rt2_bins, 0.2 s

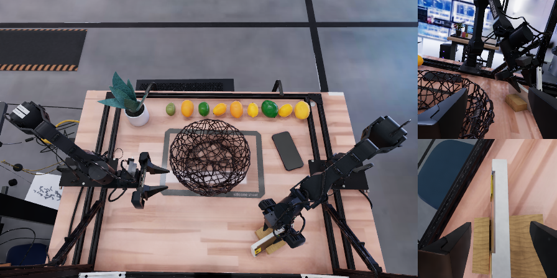R -243 -199 91, -54 35 -76, 81 47 -36, 49. L -89 157 232, 1 -100 0, -98 -1 21, 52. Camera -308 14 1038, 41 1 -91, 1 -100 0

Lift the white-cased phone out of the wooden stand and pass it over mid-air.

0 125 129 124 128 128 129 128 121 121 130 128 129 130 88
